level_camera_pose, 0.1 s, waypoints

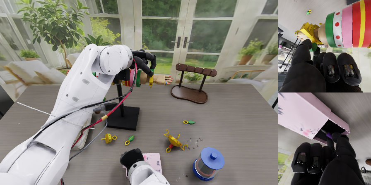R -50 659 248, -25 97 -2, 12 1 -99, 8, tips -10 -143 201, -1 -150 192, -10 -117 108, 4 -115 106, 15 -113 97. L 52 353 504, 70 71 -13, 14 4 99, 15, tips -8 144 196, -1 154 181, -8 129 111, 4 125 96, 20 119 86. Camera 690, -1 68 73, 100 1 0
R488665312475597498512501401008t500500500i500500500m500500500r500500500l500500500 L513588376570571487514504599015t500500500i500500500m500500500r500500500l500500500

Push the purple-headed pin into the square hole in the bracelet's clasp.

R487664312474597498512501401001 L513588376570571487514505599000t500501500
